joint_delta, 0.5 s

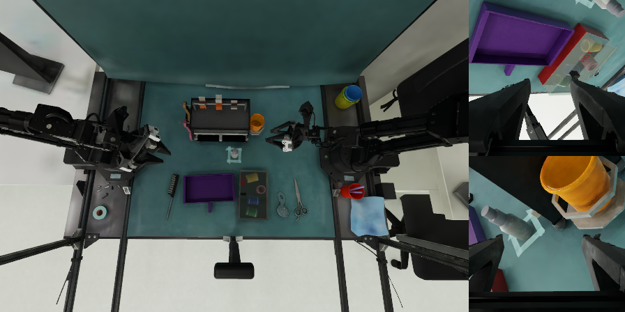R joints -17 -11 72 -12 -36 48, 73 -146 104, 15 88 -44, 70 -41 -59, 66. L joints -8 -46 49 0 51 -129, -38 222 221, -9 -58 -81, 53 -72 45, 34. Camera -154 5 783, 21 -1 -98, 1 -100 1

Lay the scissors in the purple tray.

R586424432505778743501 L500500500500500500501
